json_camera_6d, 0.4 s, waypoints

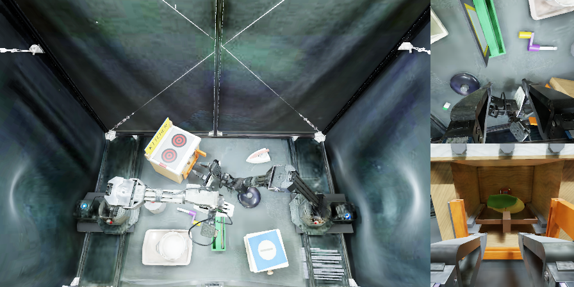R -100 122 1238, -90 -37 25, 44 -80 41, 37. L -5 276 1016, -3 43 90, -98 -20 7, 46. Camera 1231, 1 -44 -90
{"right": {"position": [-0.100, 0.122, 1.238], "rotation": [-0.050, -0.481, -0.875, 0.441, -0.797, 0.413], "gripper": 0.037}, "left": {"position": [-0.005, 0.276, 1.016], "rotation": [-0.208, 0.880, -0.427, -0.978, -0.199, 0.065], "gripper": 0.046}}

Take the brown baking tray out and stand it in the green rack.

{"right": {"position": [-0.100, 0.116, 1.237], "rotation": [-0.043, -0.469, -0.882, 0.450, -0.797, 0.402], "gripper": 0.036}, "left": {"position": [-0.030, 0.220, 1.016], "rotation": [-0.317, 0.854, -0.414, -0.948, -0.291, 0.125], "gripper": 0.062}}
